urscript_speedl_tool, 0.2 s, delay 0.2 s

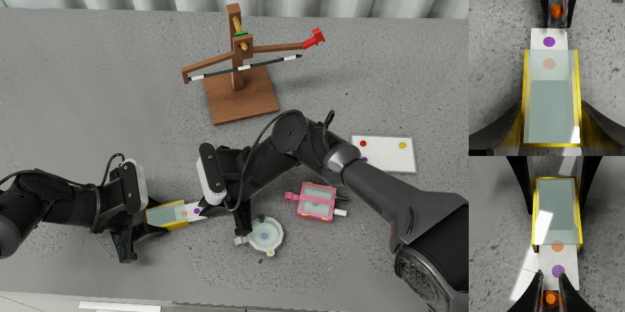R -72 686 269, -66 72 -20, -23 6 97, 10. L -165 695 251, 60 79 14, 24 -1 -97, 40. Camera 715, -4 88 47, 100 4 0

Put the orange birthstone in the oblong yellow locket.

speedl(in_tool([-0.004, 0.001, -0.001, 0.00, 0.01, -0.01]), a=5) # right
rq_move(255) # right
speedl(in_tool([0.000, 0.000, 0.000, 0.00, 0.00, 0.00]), a=5) # left
rq_move(255) # left
